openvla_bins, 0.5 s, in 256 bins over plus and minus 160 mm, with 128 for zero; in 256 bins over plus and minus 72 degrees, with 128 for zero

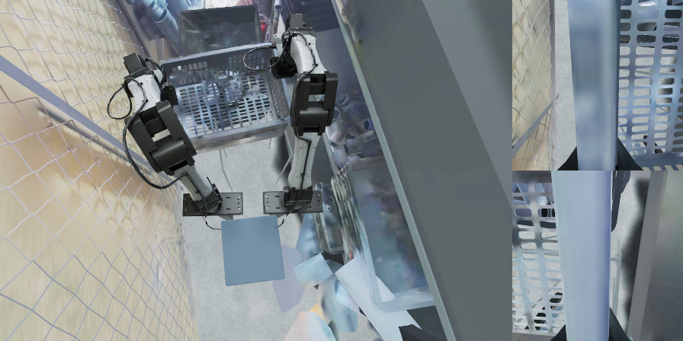R 87 -359 935, -20 5 98, 95 -22 20, 11. L -315 -239 888, -4 -5 100, 97 -23 2, 11. Camera 1027, 2 -24 -97

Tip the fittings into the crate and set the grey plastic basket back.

152 167 132 113 137 126 0 151 170 148 112 137 127 0
